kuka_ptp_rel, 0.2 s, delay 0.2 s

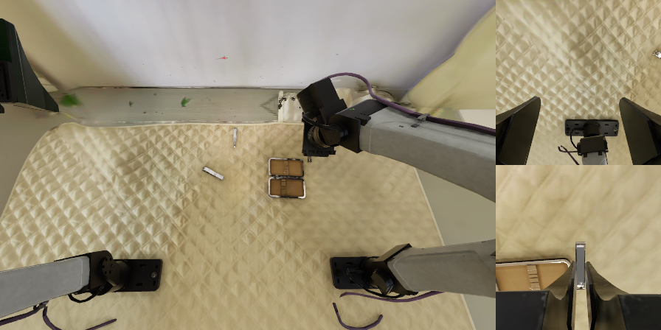R joints 27 96 59 -33 17 28, 316 -187 53, 44 -11 -89, -10 -99 7, 9. L joints 12 85 109 -86 6 10, 276 359 308, 48 0 -88, 1 -100 0, 87. Camera 60 0 563, 39 -1 -92, -1 -100 1

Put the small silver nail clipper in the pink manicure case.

R: PTP_REL {A1 0.56, A2 -3.26, A3 -3.13, A4 0.72, A5 -6.19, A6 -10.76}
R: GRIP(0.0)
